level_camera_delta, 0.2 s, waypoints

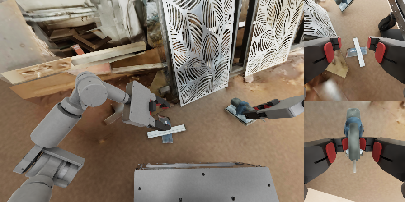R 656 777 215, -7 99 15, 91 0 42, 18. L 95 682 160, 64 77 -6, -7 -2 -100, 106. Camera 941, 2 94 35, 100 -2 0

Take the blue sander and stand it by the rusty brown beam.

R500500500500500500490 L508475510501500493499
